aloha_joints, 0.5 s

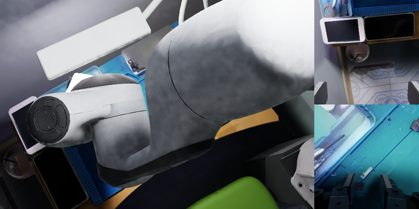R joints 46 27 9 -125 -26 146 72, 330 121 34, 12 -14 -98, -66 -75 3, 29. L joints 0 -41 -1 -153 0 112 45, 328 308 314, -1 2 -100, -100 2 1, 85. Camera 142 64 859, 19 -10 -98, -45 -89 0
[0.005, -0.709, -0.018, -2.671, 0.007, 1.951, 0.787, 1.00, 0.799, 0.467, 0.154, -2.178, -0.461, 2.552, 1.263, 0.34]

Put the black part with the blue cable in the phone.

[0.005, -0.709, -0.018, -2.671, 0.007, 1.951, 0.787, 1.00, 0.807, 0.513, 0.142, -2.142, -0.470, 2.579, 1.288, 0.34]
